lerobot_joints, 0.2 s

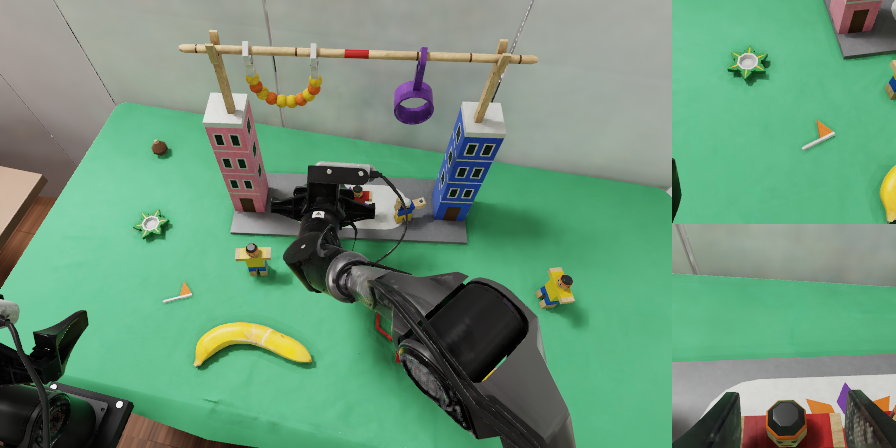R joints 53 128 -79 81 -39 -55, 435 44 97, 86 14 -50, 15 -99 -2, 45. L joints 1 1 -29 -2 69 -2, 99 302 240, 80 -1 -60, 2 -100 4, 100. Camera 10 -66 724, 49 11 -86, 21 -98 0
{"right_j1.pos": 53.1, "right_j2.pos": 128.2, "right_j3.pos": -79.4, "right_j4.pos": 81.3, "right_j5.pos": -38.9, "right_j6.pos": -54.7, "right_grip.pos": 45, "left_j1.pos": 1.2, "left_j2.pos": 0.7, "left_j3.pos": -28.6, "left_j4.pos": -1.7, "left_j5.pos": 69.1, "left_j6.pos": -1.6, "left_grip.pos": 100}

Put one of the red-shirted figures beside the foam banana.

{"right_j1.pos": 52.6, "right_j2.pos": 130.3, "right_j3.pos": -80.9, "right_j4.pos": 79.9, "right_j5.pos": -38.5, "right_j6.pos": -54.5, "right_grip.pos": 44, "left_j1.pos": 1.2, "left_j2.pos": 0.7, "left_j3.pos": -28.6, "left_j4.pos": -1.7, "left_j5.pos": 69.1, "left_j6.pos": -1.6, "left_grip.pos": 100}
